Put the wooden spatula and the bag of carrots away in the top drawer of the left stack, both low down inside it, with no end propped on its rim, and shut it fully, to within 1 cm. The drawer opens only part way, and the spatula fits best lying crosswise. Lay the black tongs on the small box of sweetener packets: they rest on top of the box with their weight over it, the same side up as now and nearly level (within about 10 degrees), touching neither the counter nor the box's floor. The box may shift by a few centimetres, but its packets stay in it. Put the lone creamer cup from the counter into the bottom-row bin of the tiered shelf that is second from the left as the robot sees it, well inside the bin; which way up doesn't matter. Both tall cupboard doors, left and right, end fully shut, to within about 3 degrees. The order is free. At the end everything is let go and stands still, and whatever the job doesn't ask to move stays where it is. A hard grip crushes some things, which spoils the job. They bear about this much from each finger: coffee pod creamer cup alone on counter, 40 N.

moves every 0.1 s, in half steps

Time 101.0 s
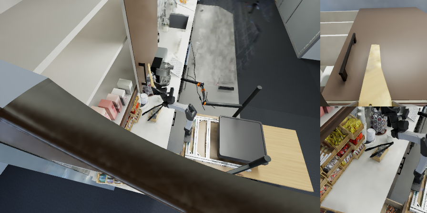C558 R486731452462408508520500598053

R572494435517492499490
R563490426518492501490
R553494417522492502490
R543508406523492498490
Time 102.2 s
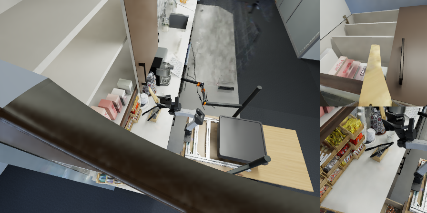C558 R493736417454414477505472596053

R544504427524498511490
R545502430525500513490
R546502428527500516490
R546508411529498516490
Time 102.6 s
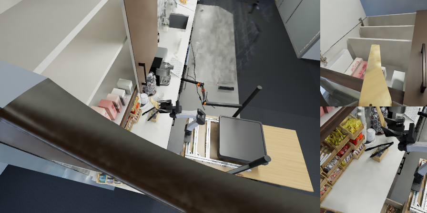C558 R494739404456417465501460592053

R544504432524500517490
R548502435523502521490
R548502435524504524490
R550506419526500526490
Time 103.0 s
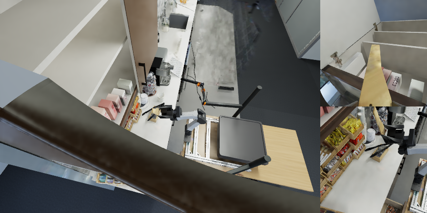C558 R496742391461421453499449586053

R550500440520502524490
R554498443519504520490
R556498441520504516490
R558500427521502514490
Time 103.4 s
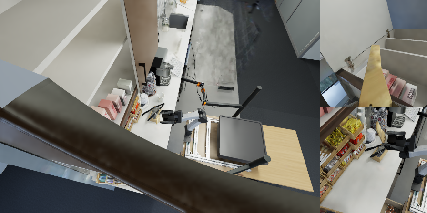C558 R500743378466425443499440580053

R548500449518504511490
R539508451517506507490
R534514447518506503490
R538516432520504502490
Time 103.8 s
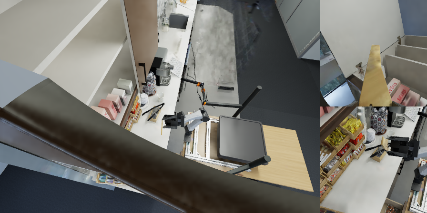C558 R505744366469431435498432573053

R532510453516506502490
R529508458516508502490
R529508456516508502490
R537504442516506501490
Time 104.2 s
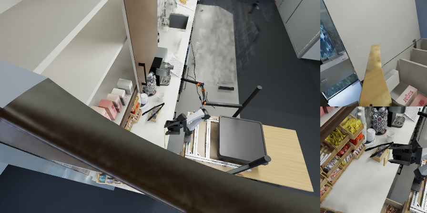C558 R510748353471440425493423564053

R533492466511508505490
R531482471509512507490
R531480471509514507490
R538482455511510505490
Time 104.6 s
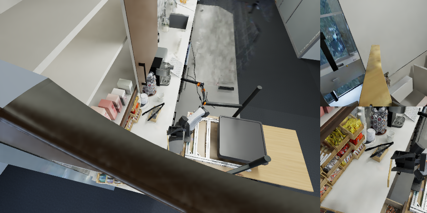C558 R515751341473449419490417555053

R530480475509512507490
R524482480509514505490
R524486474510514503490
R535486458512510501490
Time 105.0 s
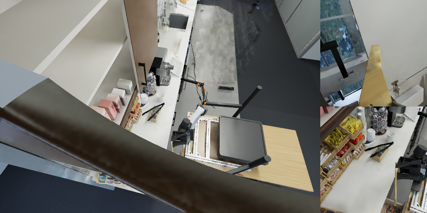C558 R522751331475457413489412547053

R524484474508512502490
R519490476508514500490
R522492475510514501490
R536488462513512499490
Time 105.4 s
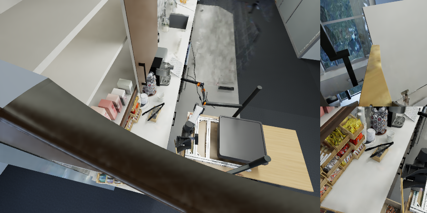C558 R529753321476466409488408537053

R525482478508512502490
R523482484506514502490
R525484484506514500490
R536482475509512498490
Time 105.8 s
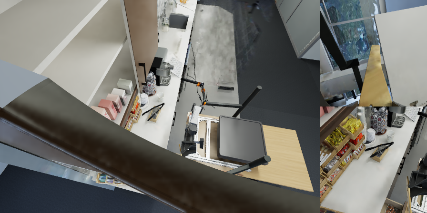C558 R538754312477475406487405528053

R528480483504510499490
R514480494504514499490
R508482500502516499490
R510478501501514498490
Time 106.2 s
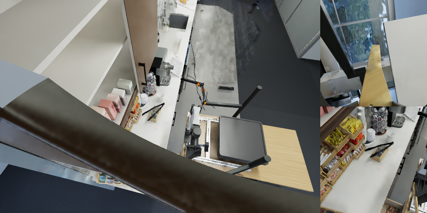C558 R544755306478483404487403521053

R510476503498510499490
R500476506496512499490
R495474509494512498490
R497472512492510498490
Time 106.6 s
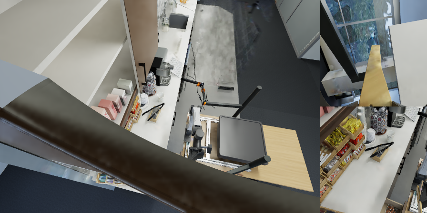C558 R548756303477487404487402516053

R496470513492508500490
R496468513492508500490
R499466512490508499490
R496466513490508499490
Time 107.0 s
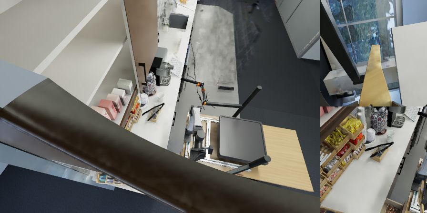C558 R550756301477489403487402514053

R491468516488508499490
R486468521488508499490
R485468523488508499490
R485466523488508499490
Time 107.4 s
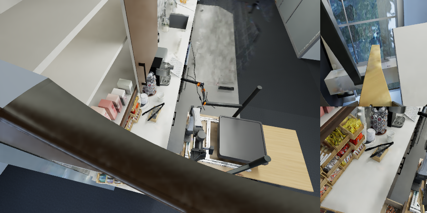C558 R550757301477490403487402513053

R485466523486508498490
R488466521486506498490
R491470518488506499490
R495472517488504499490
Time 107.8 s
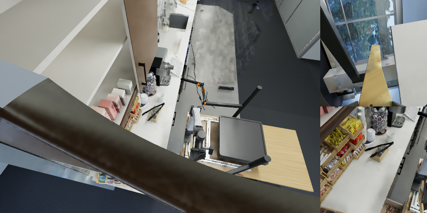C558 R549755302474489404487402515053

R498476514490502499490
R499480510492500500490
R501490504
hold
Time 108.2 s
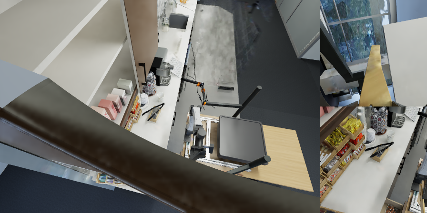C558 R549751304473484405488403520053

R501506496
R502508494
R502508494
R501508496
R499508496
R499508496
R499508496
R499508496
R499508496
R499508496
R499508496
R499508496
R499506496
R492508485
R484508475
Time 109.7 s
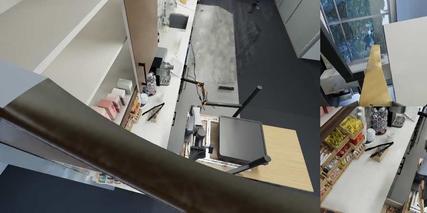C558 R548752303473484405487403520053

R472508459501500502490
R464500450
R460488443495498505490
R461478439490496506490
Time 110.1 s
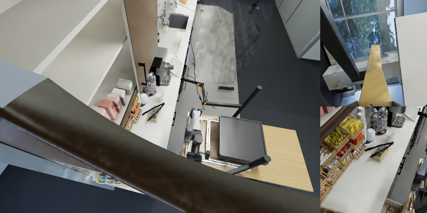C558 R540758294472489405488402515053

R467470434486494506490
R474468432483494508490
R479464429479496509490
R483460429477496508490
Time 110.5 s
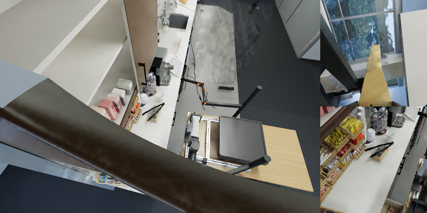C558 R534758281473486405489402517053

R483450429477498508490
R480442432477498508490
R479434436474498509490
R478436438477500508490
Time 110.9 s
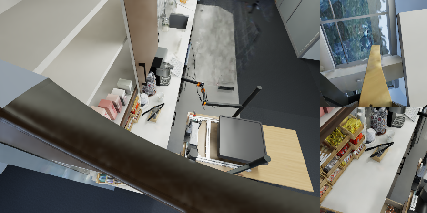C558 R530754268474478406491404525053

R482444445479500507490
R487454451484500506490
R495454453477500508490
R500446450468500512490
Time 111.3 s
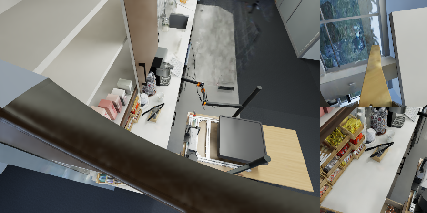C558 R528748259475468409493406534053

R506440471468500512490
R514436496472500511490
R516432523479500509490
R522418540479500509490
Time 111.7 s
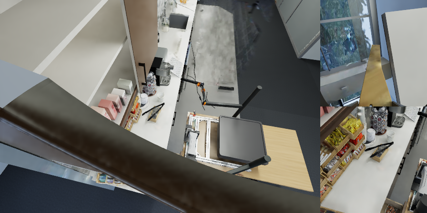C558 R527743255476460412496410542053

R527428543483500508490
R529442546488500507490
R535450552486500506490
R540454557481498507490
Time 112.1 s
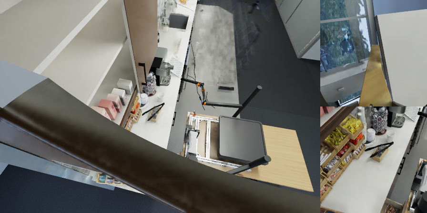C558 R528741258476458413497410544053

R544450558473498509490
R544448558468498510490
R545440563459500511490
R548430572455500512490
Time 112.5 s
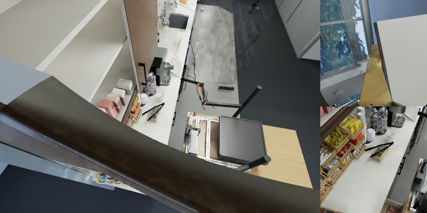C558 R532744260478453415497413549053

R549420585448500514490
R549410597444502515490
R549396612437502515490
R545394604442500513490
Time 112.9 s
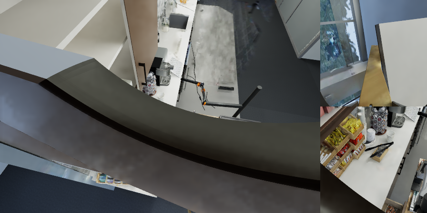C558 R535745263480443420502418558053

R542396595450500509490
R543392606447500510490
R534400599454502510490
R526414620460504507490
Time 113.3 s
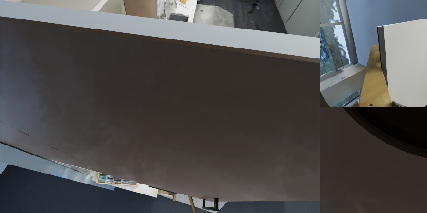C558 R538741268482434427503426567053

R523426640467506507490
R521432624472506504490
R516432613472506504490
R510436617472510504490
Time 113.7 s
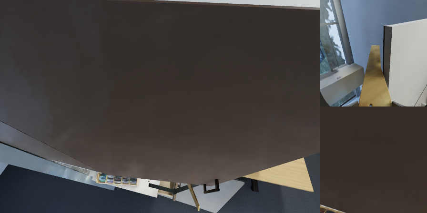C558 R540739278482431430504428570053

R505448635476512504490
R505454628480512505490
R498454630477514506490
R491456633473518507490
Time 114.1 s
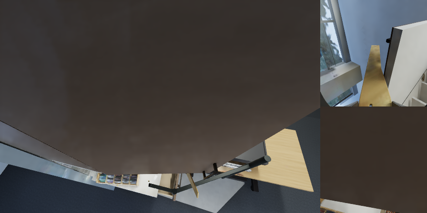C558 R540739291481430432507430571053

R490460622474518505490
R487460625474520505490
R482462630473522507490
R482464622476520506490
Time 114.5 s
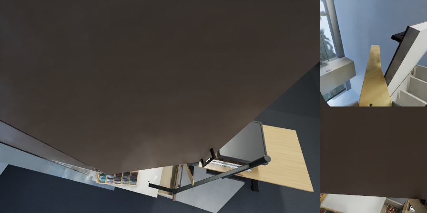C558 R537739303477427436513433573053

R481462626473522507490
R482458628473524507490
R483460624475524507490
R480460629473528509490
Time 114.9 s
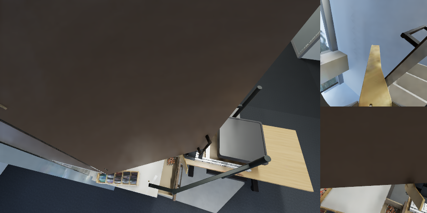C558 R533738314474424441521436573053

R477460633473530509490
R479462625473528509490
R476460626474530509490
R474458628474534511490
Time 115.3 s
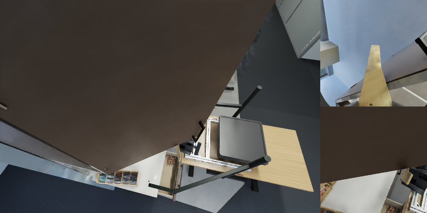C558 R527736327469420448532440573053

R477462618476532512490
R473460617476534512490
R469460616476534512490
R472466604478532510490
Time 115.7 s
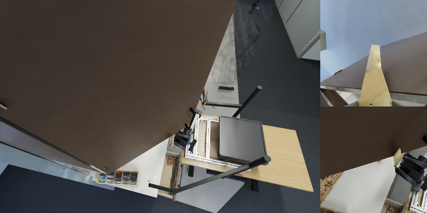C558 R520733340465416459547446570053

R468468599480532511490
R466468596482532512490
R465468586486530513490
R461468580483520510490
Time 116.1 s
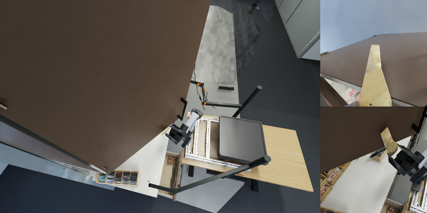C558 R511730353462413469560452564053

R456468575477510508490
R455472564477500506490
R450476559476490506490
R444478557472480504490
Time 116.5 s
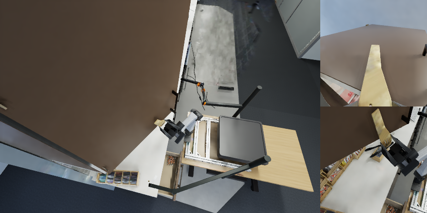C558 R502727363463409479564459565053

R451480546473478507490
R448486545473474507490
R443490546475472507490
R450492544477472508490
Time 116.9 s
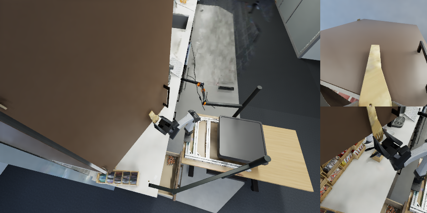C558 R491726370467407486559468575053

R444492542479470507490
R438494543479470502490
R446492537483472501490
R440494535484472499490
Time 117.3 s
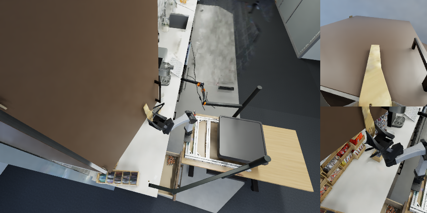C558 R481726378469405491550476583053

R434496535483470501490
R439496531485472502490
R432502528485472500490
R430504528487472501490
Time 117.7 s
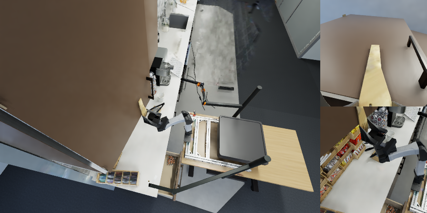C558 R471725383472404494541482590053

R438500522487474501490
R443502517489476501490
R452504514491480502490
R462500510493482502490
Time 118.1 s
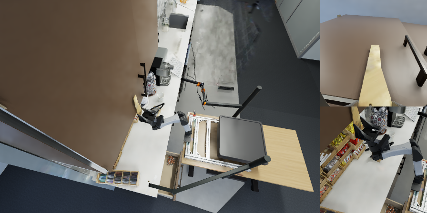C558 R462726387474404496532487594053

R469500508493486502490
R476498506495488503490
R478498504495490503490
R482500503496492501490
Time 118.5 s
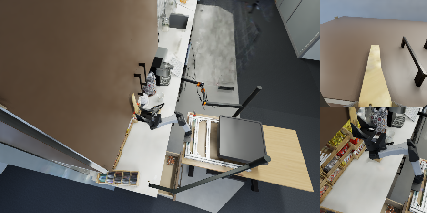C558 R458725388476403497527490596053

R482502503496492501490
R480502503496494501490
R478500504498494501490
R482502505
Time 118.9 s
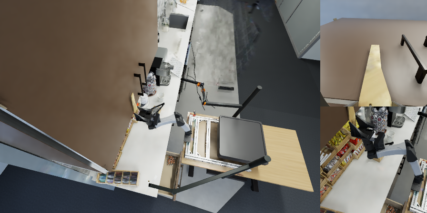C558 R457725389478403497525491597053

R486504504
R487506502
R485508500
R485506500
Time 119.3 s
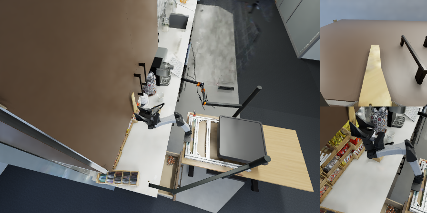C558 R457725389479402497524491597053

R485506500
R487508501
R489508501
R489508501
R489508501
R489508501
R489506501
R489506501
R490506499
R512506495
R532506490500500494490
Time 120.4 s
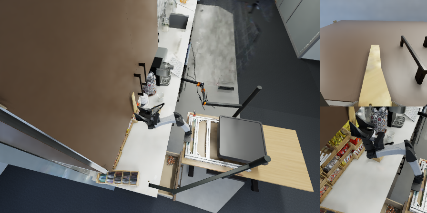C558 R457726389479402497524491597053

R557514477503496488490
R581510465506492485490
R604498455507490490490
R600480462506492500490
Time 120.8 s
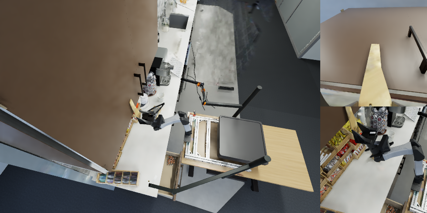C558 R460734384463407492518485597053

R605480461508490500490
R603492459512490495490
R601506454515488490490
R596512448518484488490
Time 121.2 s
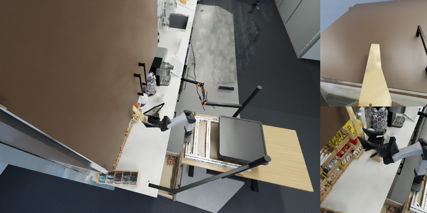C558 R470739378453413486510479597053

R590518449520482487490
R572516458517486490490
R566526452518484487490
R562534449521482483490
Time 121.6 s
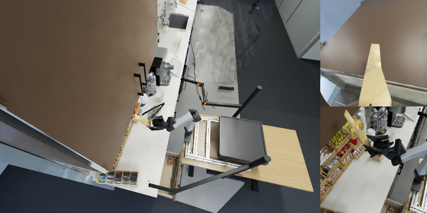C558 R476746372444421475498471596053

R558528456518484487490
R561528455518482487490
R563530454519480485490
R558528456518482487490
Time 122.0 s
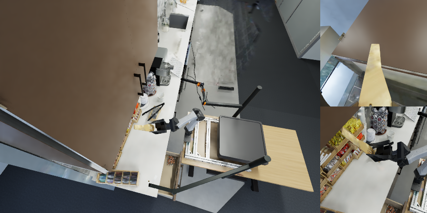C558 R480755365435433463486464592053

R559532454519480485490
R559538452519480483490
R556536458517482484490
R556540456518482482490
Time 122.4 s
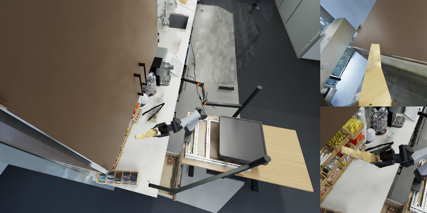C558 R485763358430446452472459587053

R554544455518480480490
R553540461517482484490
R553546461518482482490
R554552457518480482490
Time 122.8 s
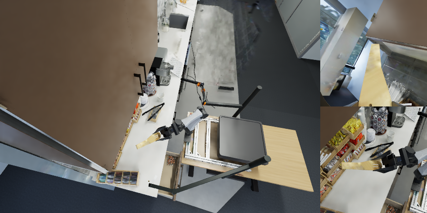C558 R489773352427462443460457581053

R553546461515482484490
R553550461515480484490
R553552461514480481490
R552548463513480483490
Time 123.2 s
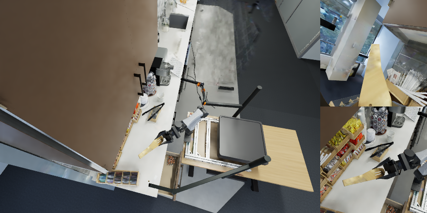C558 R494784346427478435447457573053

R555550461513480483490
R555552461512480480490
R554550463511480482490
R552554463511480482490
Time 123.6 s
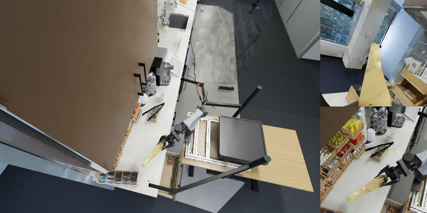C558 R499795340431495428435459565053

R550558462511480482490
R549562460510480480490
R547566457510478478490
R547572459510478478490
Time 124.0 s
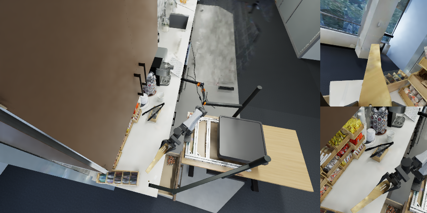C558 R504807335436510423426465557053

R547572457510478478490
R540546468506482487490
R541542466506482487490
R541544464504482487490
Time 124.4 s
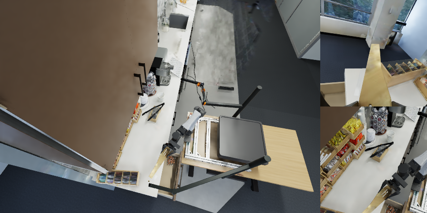C558 R508819331443524421418471550053

R546554457505478483490
R539540465503482488490
R539544465504482487490
R542544462502480486490
